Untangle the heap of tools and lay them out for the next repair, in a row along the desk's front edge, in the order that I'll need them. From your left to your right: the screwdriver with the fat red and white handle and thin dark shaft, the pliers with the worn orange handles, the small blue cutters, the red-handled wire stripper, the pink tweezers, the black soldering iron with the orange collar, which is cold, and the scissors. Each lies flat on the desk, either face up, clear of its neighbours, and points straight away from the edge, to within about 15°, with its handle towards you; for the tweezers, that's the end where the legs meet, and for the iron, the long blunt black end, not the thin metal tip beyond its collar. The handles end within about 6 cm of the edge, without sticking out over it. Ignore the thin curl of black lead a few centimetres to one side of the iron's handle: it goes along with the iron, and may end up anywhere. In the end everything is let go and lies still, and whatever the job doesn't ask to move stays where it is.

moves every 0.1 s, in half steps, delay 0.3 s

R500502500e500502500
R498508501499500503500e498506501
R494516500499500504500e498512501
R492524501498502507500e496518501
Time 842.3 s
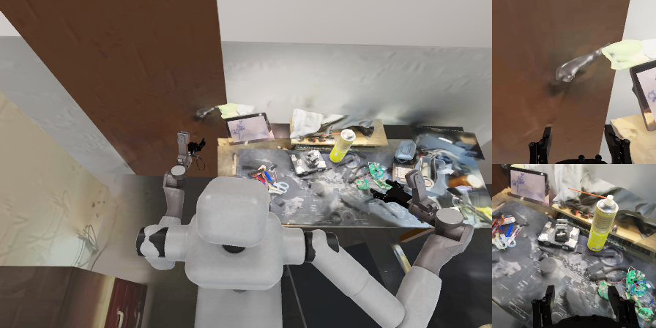C562 R636744358461557573587498548070e613714246 L445782439517530594598500483071e429772296

R487532500497502510500e494524502
R482538502498502511500e493530505
R475546507499500515500e492536507
R467550510498500518500e493542511
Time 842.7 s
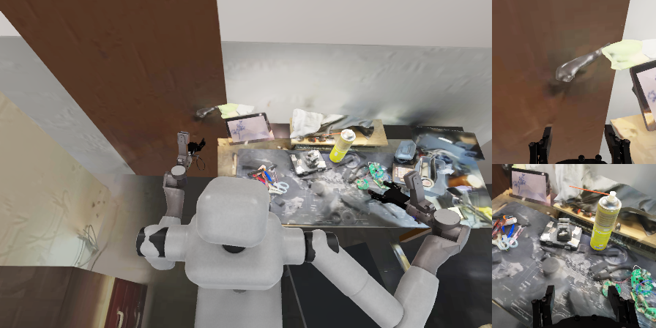C562 R634747358459556572588502548070e612717246 L445782439517530594598500483071e429772296

R461556514496498518500e490546514
R451558518497496520500e490550519
R441558524497496522500e489554523
R428558530497494522500e487558528
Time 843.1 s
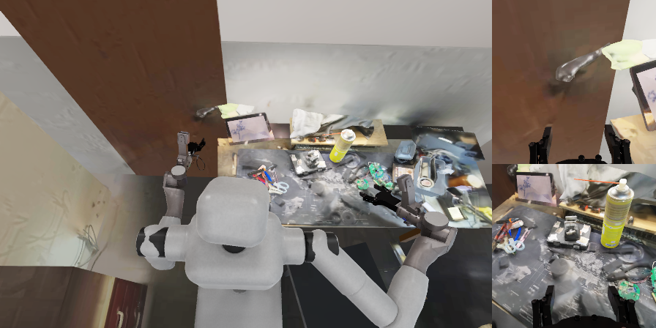C562 R627759360453553571587514548070e611725248 L445782439517530594598500483071e429772296

R416556537497490522500e487560535
R403552544496486525500e488560543
R392546548496484525500e486560550
R380538552497480522500e484560555
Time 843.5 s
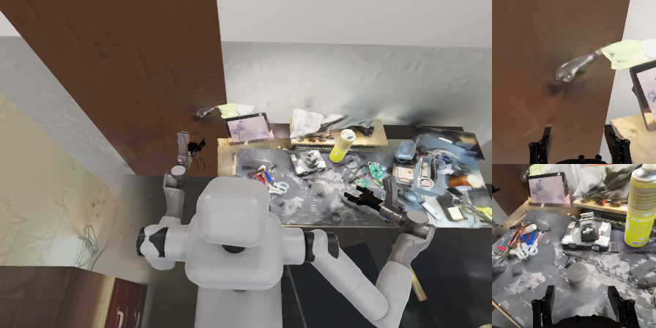C562 R613771365442547566581528551070e608736254 L445782439517530594598500483071e429772296

R367528555499478522500e482558562
R357518558500474519500e483554570
R350510554500470517500e484550578
R344498550501466515500e482544585
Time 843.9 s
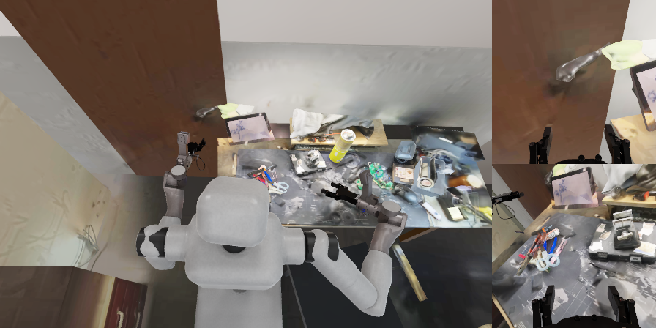C562 R590780375427538556568542560070e605747265 L445782439517530594598500483071e429772296

R338490546502464510500e481538590
R335480538503462508500e481530594
R338474529505460502500e480522599
R341470519506458498500e480514603
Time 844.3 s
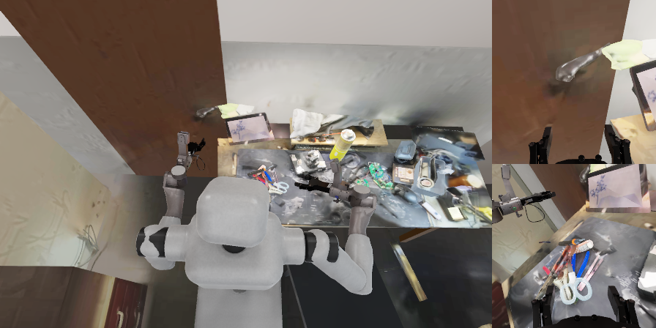C562 R558782384412531537548549573070e602756281 L445782439517530594598500483071e429772296

R348468510506458494500e481504605
R358468501509458488500e481494605
R369472490511458483500e481484605
R381476483511458479500e481476605
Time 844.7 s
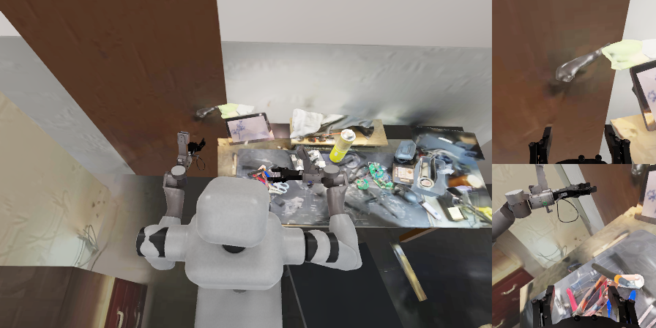C562 R526778388406531511525547585070e598759300 L445782439517530594598500483071e429772296

R397484480514460474500e480466603
R414492480515462471500e480458599
R434500481516464469500e480450592
R451506484519468463500e483442587
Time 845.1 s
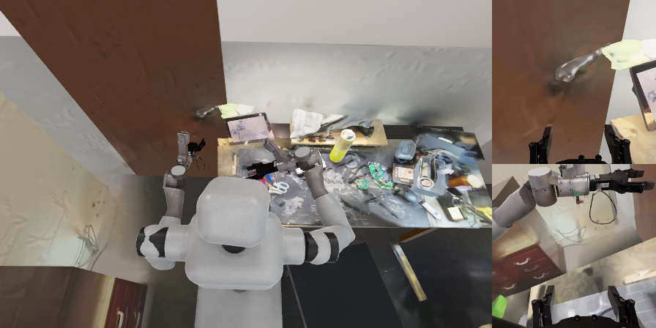C562 R502774384412546487506538592070e594755320 L445782439517530594598500483071e429772296

R468512488520472461500e484438580
R483516495522474460500e484432572
R499520504522476460500e483430566
R516522514522480460500e485428559
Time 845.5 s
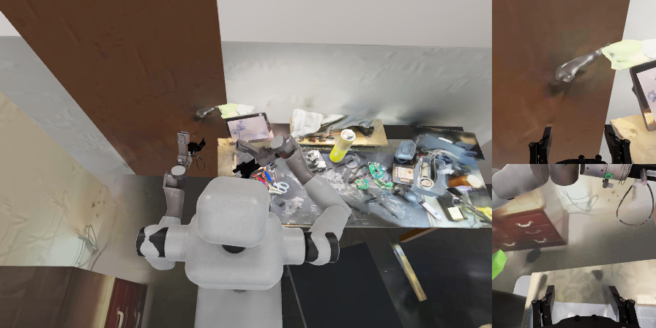C562 R491777380431568475492528596070e591744337 L445782439517530594598500483071e429772296

R527520522523484458500e487426552
R538516529524488460500e486426543
R545512535522490462500e488428536
R551508541522492462500e487430530
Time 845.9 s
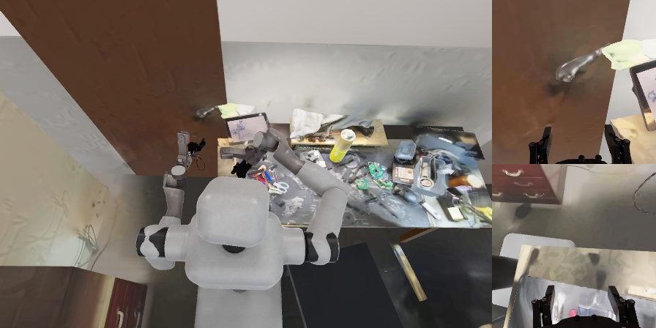C562 R494782382457588478485517597070e588731349 L445782439517530594598500483071e429772296

R554502542521494465500e488432526
R554498544520496467500e490436520
R557494545519498470500e491442516
R551490541518498474500e493448511
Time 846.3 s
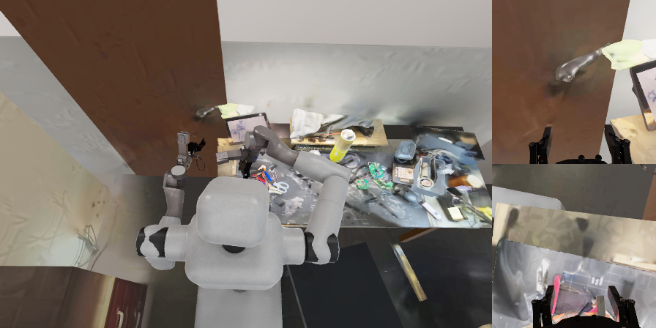C562 R504784389483598490482507598070e585717355 L445782439517530594598500483071e429772296

R547490536515500477500e495456508
R541488532512500481500e494462506
R533488526510500486500e495470504
R525490521509500490500e497478503
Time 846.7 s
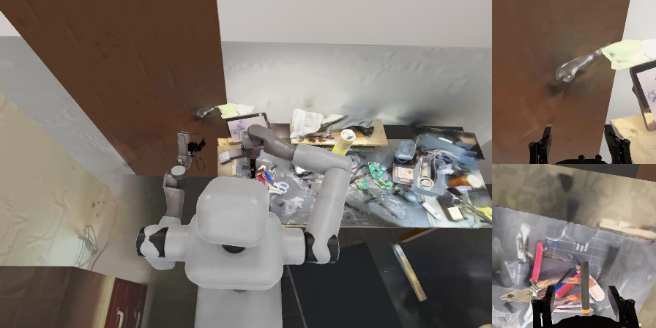C562 R515783397502600502482498598070e584707358 L445782439517530594598500483071e429772296

R513494512506500494500e496488501
R504498505e496494501
hold
hold
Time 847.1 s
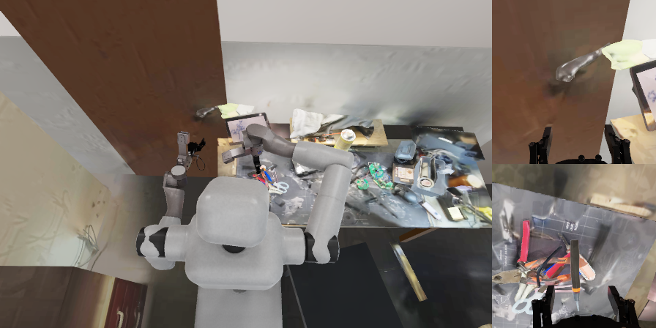C562 R520782401509599508481494598070e583702359 L445782439517530594598500483071e429772296

hold
hold
R497512499492500490462
R495526498485500482462
R490532497484498478475
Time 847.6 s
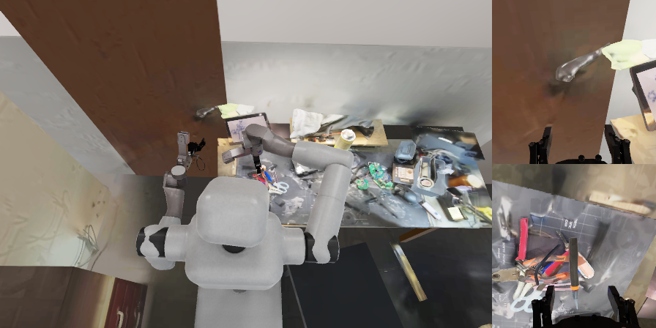C562 R520782401510599508481494598070e580701360 L445782439517530594598500483071e429772296

R496530499485498476493
R499528503488498479500
R499528504489498483500
R501532502494500489500
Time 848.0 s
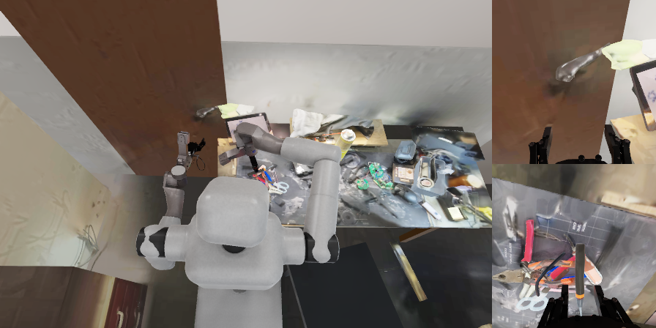C562 R518788399523597495481509598033e569698362 L445782439517530594598500483071e429772296

R503532501
R507534495e485500499
R509532495e487494500
R511518502
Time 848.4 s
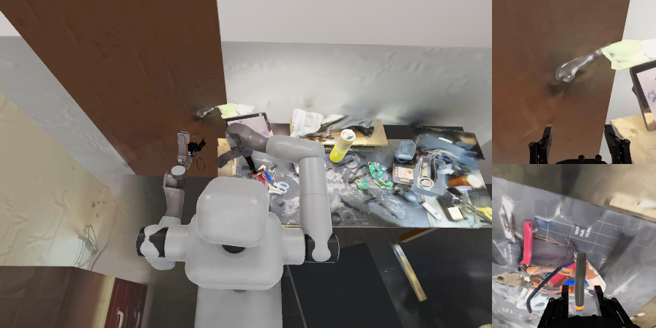C562 R518794400531595491482515597033e557696363 L445782439517530594598500483071e429772296

R504510501
R499506498498498501467
R499504498498498501467
R501502497500500500481
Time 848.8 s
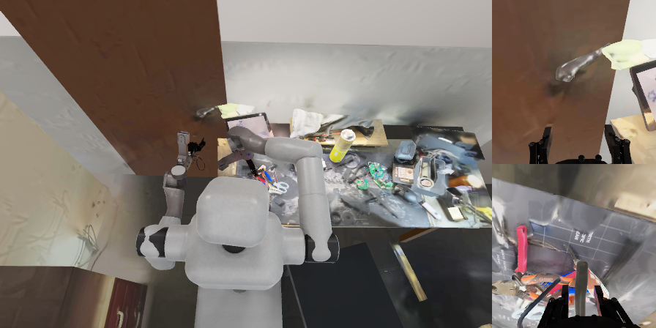C562 R520798399531595491482515597033e556697363 L445782439517530594598500483071e429772296

R501502497500500500487
R501502497500500500487
R499500498500500500487
R499488498
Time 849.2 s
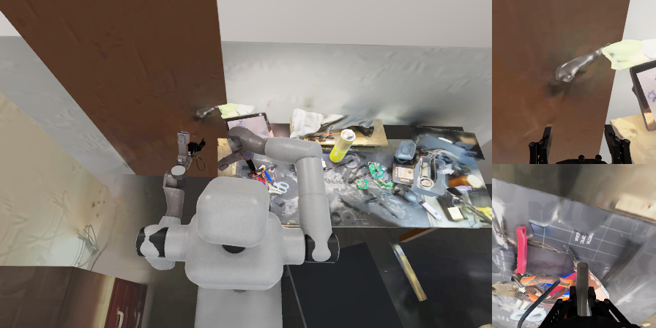C562 R519799399531595492482515597014e556697363 L445782439517530594598500483071e429772296

R501474497
R501452502e499454496
R501436502e498442494
R503454508
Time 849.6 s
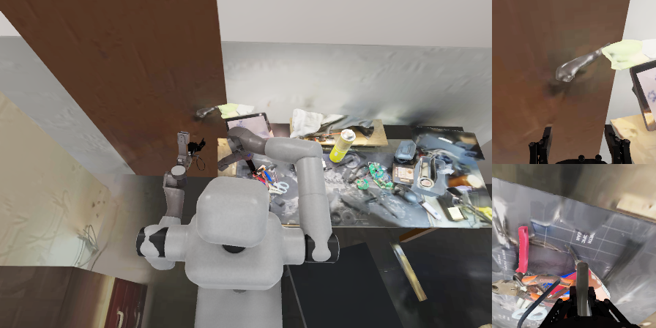C562 R520797399531595491482515597014e556695363 L445782439517530594598500483071e429772296

R501484502
hold
hold
hold
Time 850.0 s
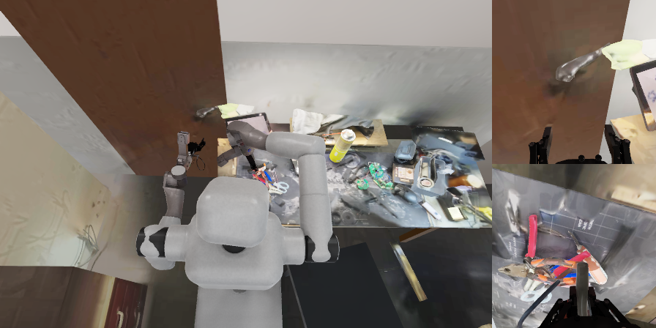C562 R519788399531595492482514597014e559688362 L445782439517530594598500483071e429772296

hold
R530502489505490509490
R561502480513480519490
R598500466517472524490
R616500456520466527490
R626502448522466526490
R626502448523466523490
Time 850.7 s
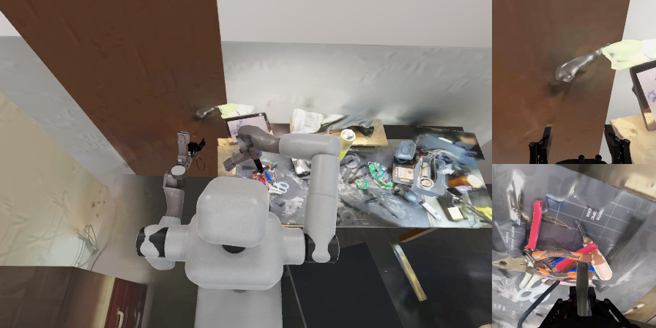C562 R530789396521598504468503595014e577685357 L445782439517530594598500483071e429772296

R626500448521466516490
R626500448519468510490e639544326
R625502452515468507490e621582299
R622506449513470508490
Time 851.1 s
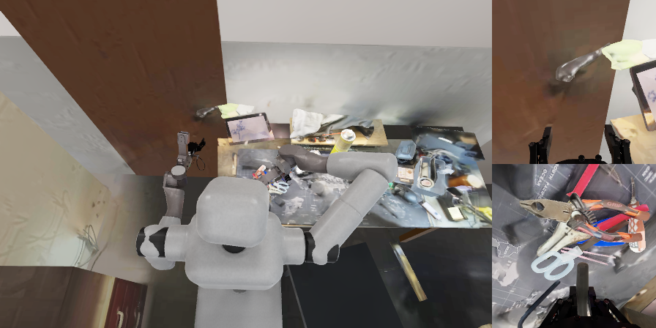C562 R556790387502597524443481580014e611685333 L445782439517530594598500483071e429772296

R622504454513470508490
R621502458512470509490
R627500463510470509490
R633500462509470507490e472536399
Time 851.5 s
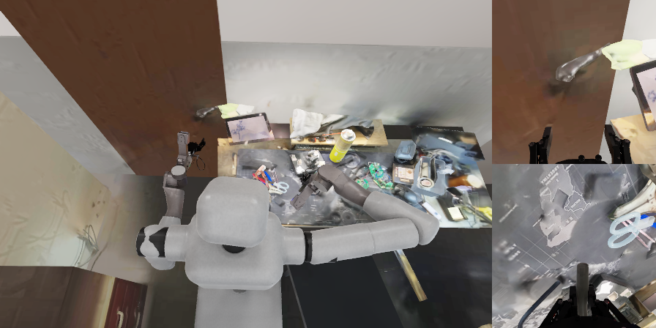C562 R581791377490594532423472558014e628700296 L445782439517530594598500483071e429772296

R638504458506470504490e483500442
R640510445500466500490
R635508449498466501490
R636502453496464501490e518440527
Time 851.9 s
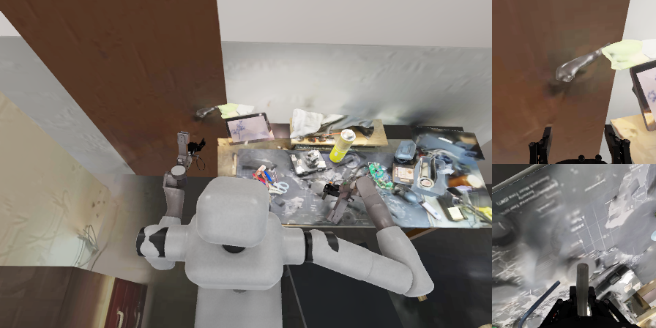C562 R605791369476591534412465533014e626715271 L445782439517530594598500483071e429772296

R650516439482456502490e532412578
R664532426468448505490e536414628
R637556427456454507490e528436660
R604578430449460512490e516466686
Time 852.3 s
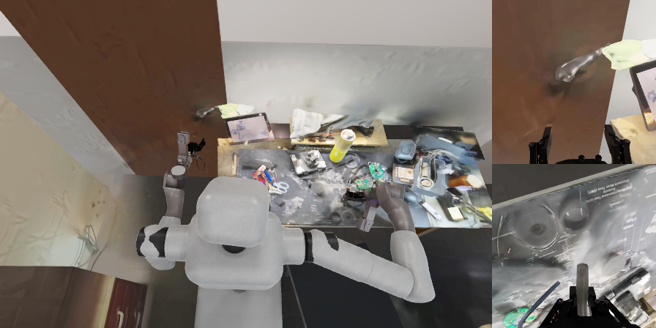C562 R625792364471591530408464517014e626711274 L445782439517530594598500483071e429772296

R557580447457474509490e504492652
R525564470473490501490e495506593
R509528490491498499514
R503508497498498501513
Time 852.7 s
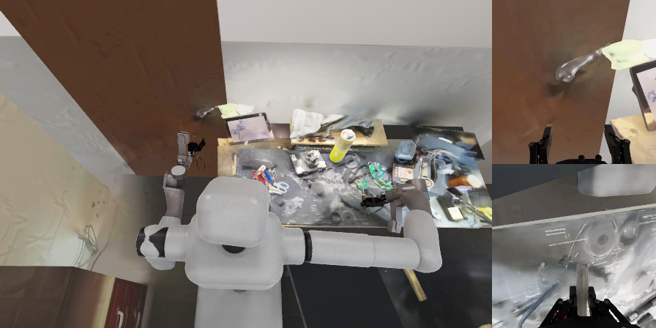C562 R643802355462592504408462505014e630703292 L445782439517530594598500483071e429772296

R499502498500498500510
R500502500
hold
hold
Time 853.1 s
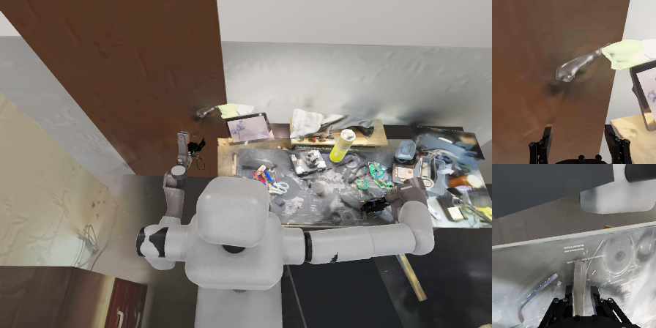C562 R644806354462593500408462505025e629704301 L445782439517530594598500483071e429772296

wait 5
R494466500504500499500
R488434502509500497500
R441428524520496491508
R396438536524492485508
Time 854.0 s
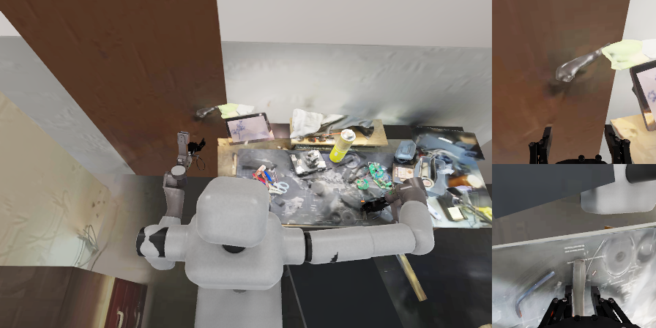C562 R644804353463593499407463505025e629704296 L445782439517530594598500483071e429772296

R363456539523486487511
R360474536519488489508
R358486532509488490511
R358488530503488490508e507480536
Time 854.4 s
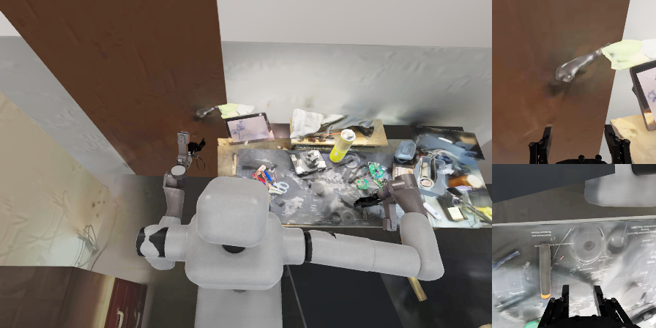C562 R628793358473596510404473497035e629704282 L445782439517530594598500483071e429772296

R360492525497486486511
R353494523495484485507
R346492528496484484511e502486612
R342492527496484482508e491482635
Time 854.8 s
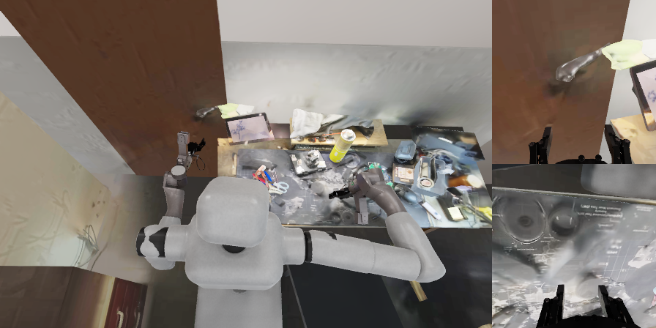C562 R602790365480597513402481490048e629704285 L445782439517530594598500483071e429772296

R341492526496484482509e477480653
R354492525496482484505
R363492526493484479500
R365492528490486472500
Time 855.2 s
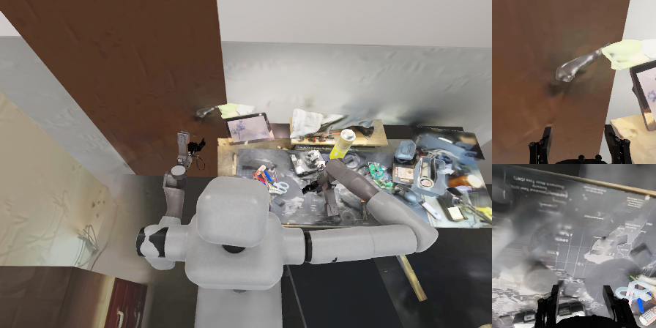C562 R572789372491599510402492484060e626700309 L445782439517530594598500483071e429772296

R363490533492484467500
R365490534494482466500e313438653
R385492529495484468500e315436607
R415490531499488468500
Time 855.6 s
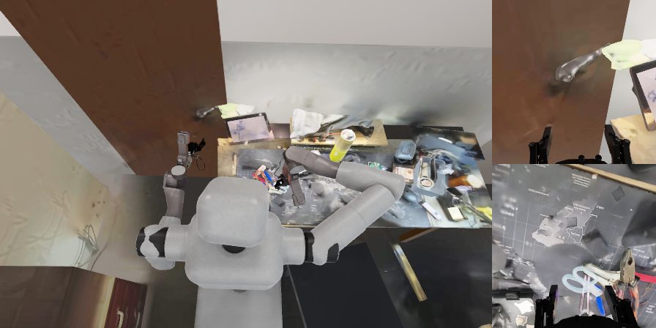C562 R545787377509600503403509476062e607693341 L445782439517530594598500483071e429772296

R456494518500494483500
R483498506e469488507
Re492490501
hold
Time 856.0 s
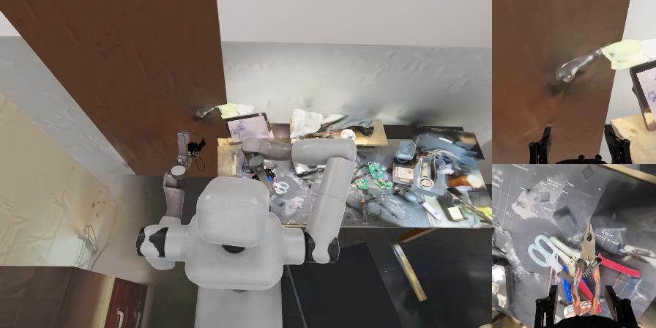C562 R527786382526596502409525467062e579686359 L445782439517530594598500483071e429772296

hold
hold
hold
R502528499
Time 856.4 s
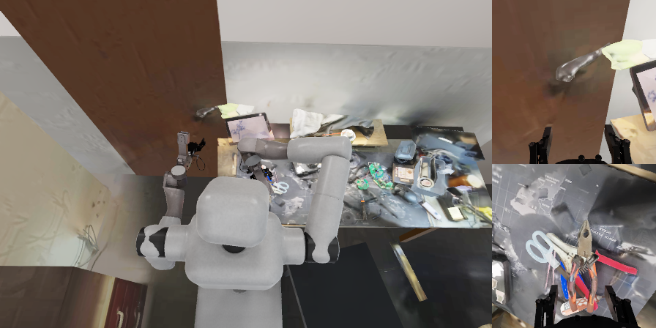C562 R527786382527596501409526467062e576686360 L445782439517530594598500483071e429772296

R504556499
R507564495e474510510
R509556495e470498506
R514536503
R511526502
R504518501
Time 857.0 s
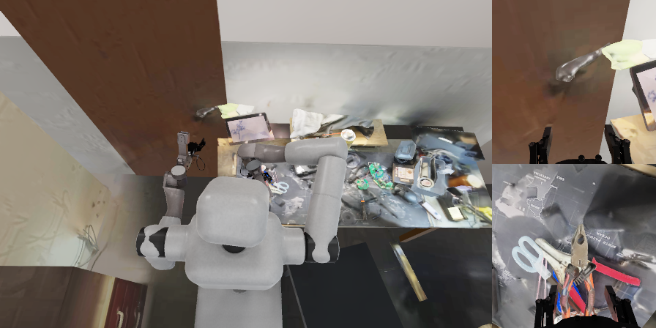C562 R527797381526597501409525467062e574688361 L445782439517530594598500483071e429772296

R502512499e490498502
R502506499500500500460e490494502
R503500501501500497460
R501500502500500500460
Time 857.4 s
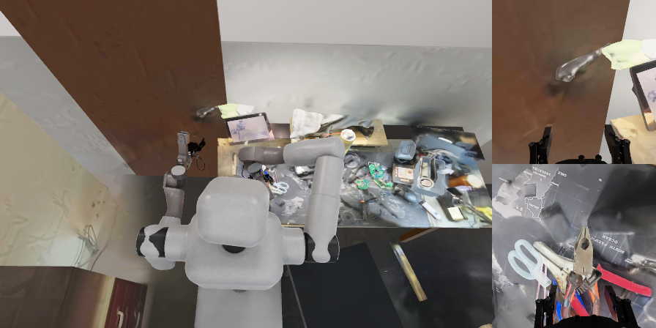C562 R529800381526596501409525467062e572689361 L445782439517530594598500483071e429772296

R500500500500500500460
R500500500500500500460
R501500502500500500460
R500486500
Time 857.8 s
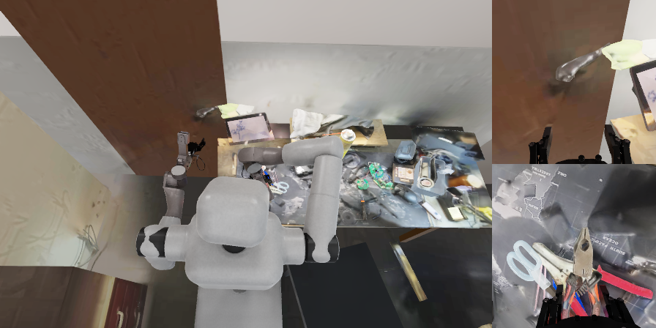C562 R529801381527596501409526467047e571688361 L445782439517530594598500483071e429772296

R500472500
R499448503
R499432504
R498454507
